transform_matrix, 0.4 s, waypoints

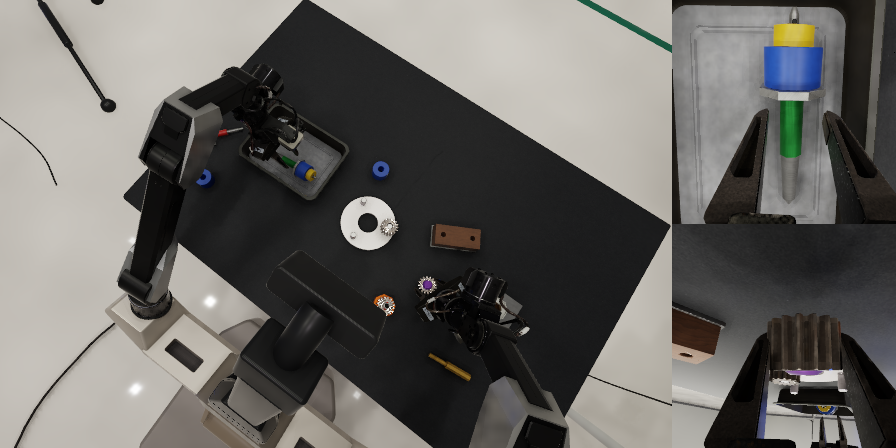R 360 -175 52, 21 37 -90, -93 35 -8, 43. L 419 275 70, 2 -53 -85, -100 -3 -1, 33. Camera 208 -21 855, 18 13 -98, 59 -80 0
right matrix: -0.284 -0.935 0.212 0.360 -0.862 0.346 0.371 -0.175 -0.420 -0.077 -0.904 0.052; gripper: 0.043
left matrix: 0.024 -0.999 0.025 0.419 -0.849 -0.034 -0.528 0.275 0.529 -0.008 -0.849 0.070; gripper: 0.033

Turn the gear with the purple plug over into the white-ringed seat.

right matrix: -0.114 -0.984 0.140 0.336 -0.991 0.102 -0.089 -0.216 0.074 -0.149 -0.986 0.068; gripper: 0.000
left matrix: 0.024 -0.999 0.025 0.419 -0.849 -0.034 -0.528 0.275 0.528 -0.008 -0.849 0.070; gripper: 0.034
